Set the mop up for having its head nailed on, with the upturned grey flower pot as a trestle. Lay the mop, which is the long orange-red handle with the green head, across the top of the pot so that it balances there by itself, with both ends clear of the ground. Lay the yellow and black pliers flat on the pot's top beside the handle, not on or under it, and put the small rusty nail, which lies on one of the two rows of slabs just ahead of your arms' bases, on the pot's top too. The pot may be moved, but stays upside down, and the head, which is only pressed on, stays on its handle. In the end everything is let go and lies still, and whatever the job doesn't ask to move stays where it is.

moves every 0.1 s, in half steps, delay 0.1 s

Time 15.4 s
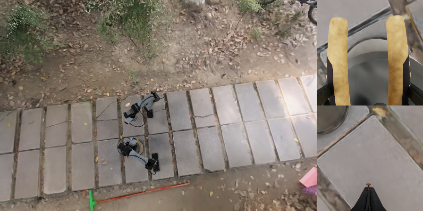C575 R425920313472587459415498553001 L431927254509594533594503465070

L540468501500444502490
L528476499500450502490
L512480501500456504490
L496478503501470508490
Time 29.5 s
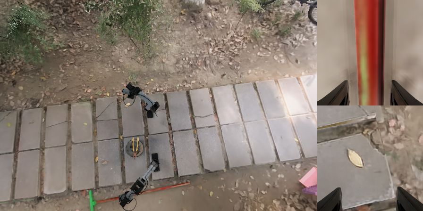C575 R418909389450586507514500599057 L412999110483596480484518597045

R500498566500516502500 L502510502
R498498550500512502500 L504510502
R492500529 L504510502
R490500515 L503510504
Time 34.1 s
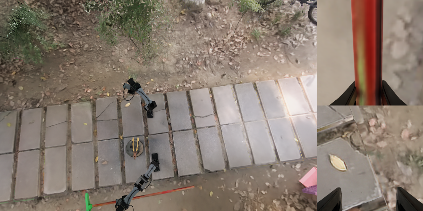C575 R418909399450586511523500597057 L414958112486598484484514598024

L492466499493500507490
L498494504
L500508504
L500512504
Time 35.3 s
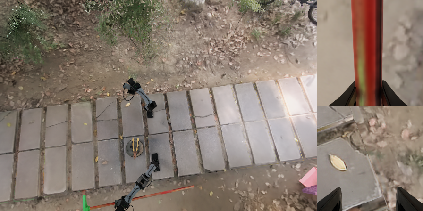C575 R418909399450586511523500597057 L414953112483597480484517597024

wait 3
L500498504
L499496508
L500486520502504500490
L500478530502506500490
L500458550502512500490
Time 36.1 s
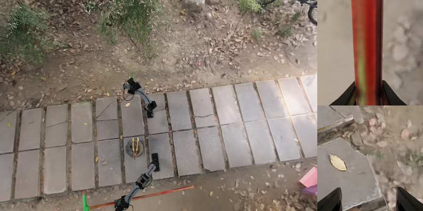C575 R418909399450586511523500597057 L413954113483597481485516597024

L500442566502518502490
L501428591502524502490
L501422605502530502490
L505420626504538500490
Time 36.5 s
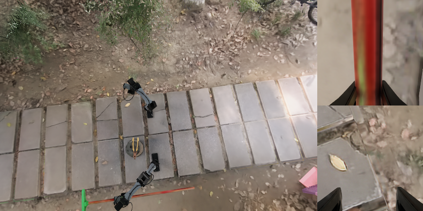C575 R418909399450586511523500597057 L412946122480596482491517598024

L507424638506544499490
L512428653509552495490
L514432663509556495490
L519440676509562493490
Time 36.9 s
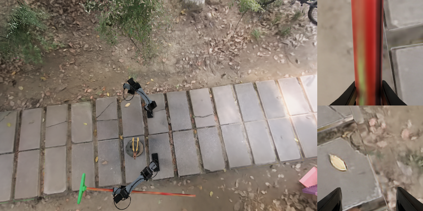C575 R418909399450586511523500597057 L410930146474596487516518597024

L524446684509566493490
L528456687509570491490
L530464687509570489490
L532476683509570489490
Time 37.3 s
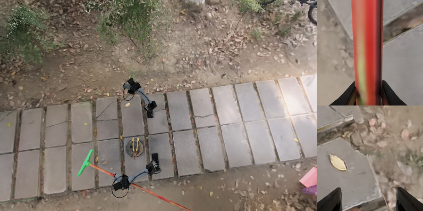C575 R418909399450586511523500597057 L410921172470595496545518588024

L534484681510570487490
L535492672507568489490
L536498664507564489490
L534502649505560489490
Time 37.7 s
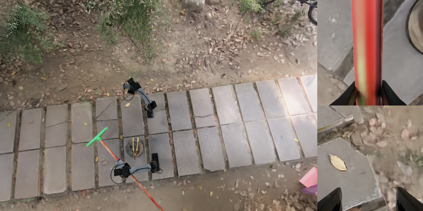C575 R418909399450586511523500597057 L413917205474596510578515561024

L533506639505556489490
L530510620503550488490
L525510610503546490490
L517512591503538490490
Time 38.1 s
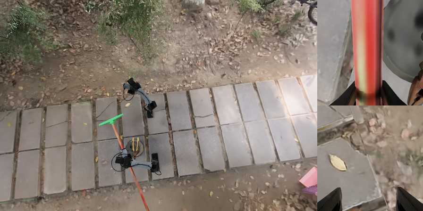C575 R418909399450586511523500597057 L418917227480596519593513535024

L510512580503532490490
L504512563501526492490
L502510551501520492490
L500508534501514494490
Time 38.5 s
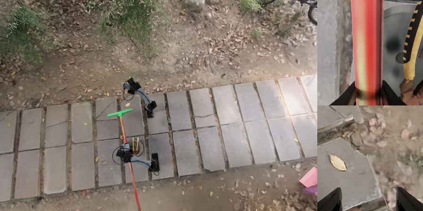C575 R418909399450586511523500597057 L420918237484596522597511521024

L497506524501510494490
L496506516503506494490
L495506511501504494490
L495506509501504494490
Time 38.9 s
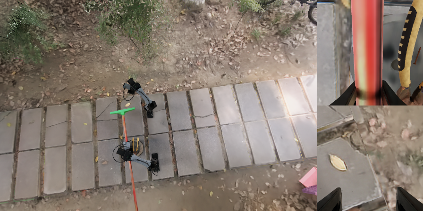C575 R418909399450586511523500597057 L421918240485596522598511517024

L495506507501504494490
L495506507501504494490
L495504507501502494490
L497506506501502494490
L501504504
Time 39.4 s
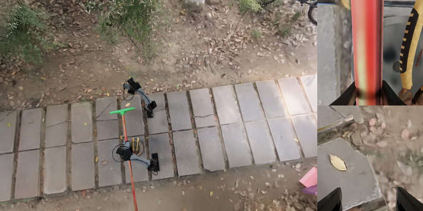C575 R418909399450586511523500597057 L419919241487596523598510517024

L504502500
L504500499
hold
hold
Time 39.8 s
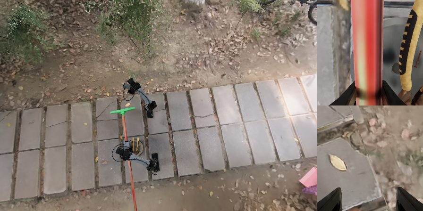C575 R418909399450586511523500597057 L420919241488597523598508516024

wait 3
L500504500
L500508500
L502520500502500498490
L502532500
L504542502502498496490
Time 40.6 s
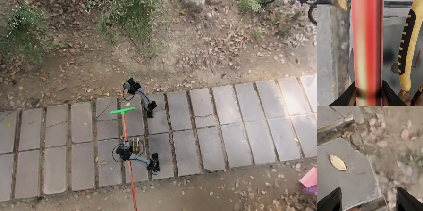C575 R418909399450586511523500597057 L420920242489597523599507516024

L506542503
L504532502504498502490
L502526502506498503490
L500516502505498505490
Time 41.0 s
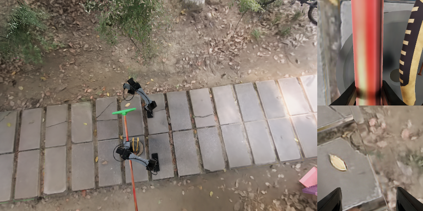C575 R418909399450586511523500597057 L421929242494597522599502515024

L500514502505498507490
L502514500505498507490
L504514500505498507490
L504512500503498504490
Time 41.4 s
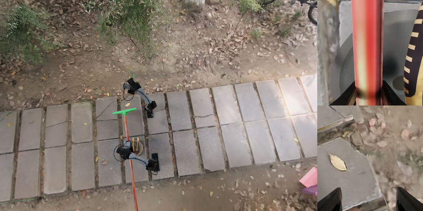C575 R418909399450586511523500597057 L421932242493597523599503515024

L502512500503498504490
L502514498
L502516498
L502516498
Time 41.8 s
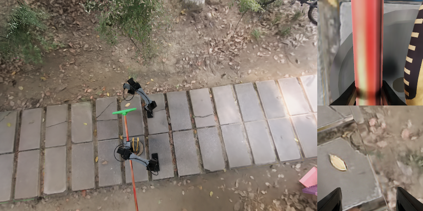C575 R418909399450586511523500597057 L421932242491597524599505515024

L502516498
L502516498
L502516498
L502516498
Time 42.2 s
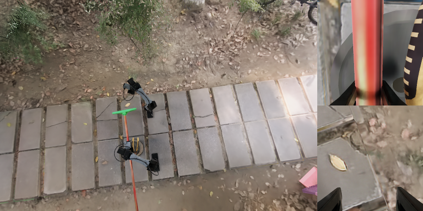C575 R418909399450586511523500597057 L421932242490596525599506515024

L502516498
L502516498
L502514498
L502512498
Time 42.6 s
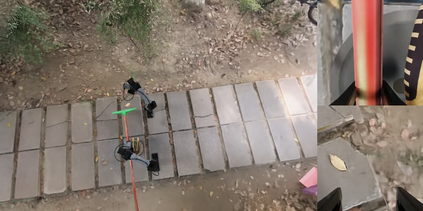C575 R418909399450586511523500597057 L421932242489596525599507516025

L502512498
L502512498
L502512498
L502512498
L502512498
L502512498
L502512498
L502512498
L502512498
L502512498499500494514
L502510498499500494509
L502508498499500496512
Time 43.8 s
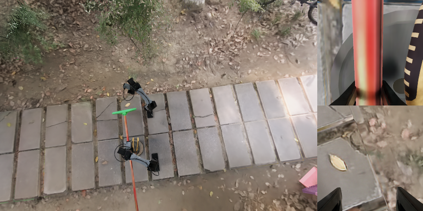C575 R418909399450586511523500597057 L421933243490596526599506516035

L502496496496500500500
L502496496
L504498497
L502498496
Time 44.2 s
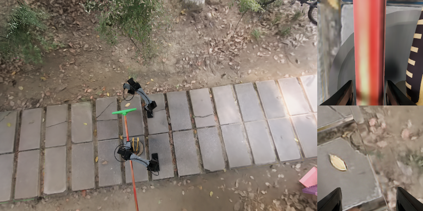C575 R418909399450586511523500597057 L421933242490596527598505516036

L502498496
L503498494
L503498494
L501498494
L501498494
L501498494
L500496496
L500496496
L499496496
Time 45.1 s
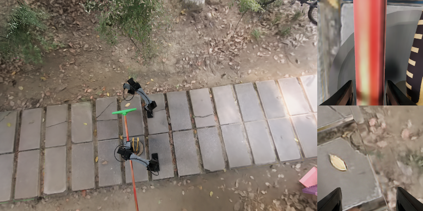C575 R418909399450586511523500597057 L421933242491596525599505516036

L498496498
hold
hold
hold
